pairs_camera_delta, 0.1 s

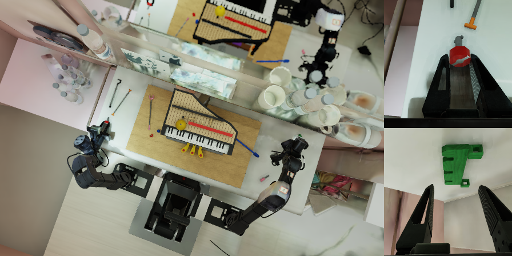R 520 97 1234, 45 -18 87, -47 -88 6, 48. L -463 -21 1284, 22 -80 55, 97 26 -2, 21. Camera 1296, 0 -6 -100

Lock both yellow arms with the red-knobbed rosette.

R: position x=+0 y=+0 z=+0 grip=+1 | L: position x=-1 y=-1 z=-6 rotation rx=+0.0 ry=+0.0 rz=+0.0 grip=-11
